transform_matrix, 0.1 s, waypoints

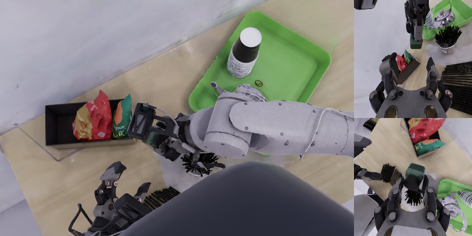R 353 -61 204, 32 44 -84, 69 -71 -11, 51. L 314 34 210, 58 -77 -26, -75 -38 -55, 73. Camera 183 -3 1096, 21 -12 -97, -50 -86 0
right matrix: 0.646 0.691 0.324 0.353 0.544 -0.715 0.440 -0.061 0.536 -0.108 -0.838 0.204; gripper: 0.051
left matrix: -0.322 -0.745 0.584 0.314 -0.513 -0.381 -0.769 0.034 0.796 -0.547 -0.259 0.210; gripper: 0.073

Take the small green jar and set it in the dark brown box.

right matrix: 0.625 0.712 0.320 0.349 0.558 -0.694 0.454 -0.052 0.546 -0.105 -0.831 0.203; gripper: 0.045
left matrix: -0.337 -0.747 0.573 0.311 -0.512 -0.365 -0.777 0.031 0.790 -0.556 -0.259 0.206; gripper: 0.072
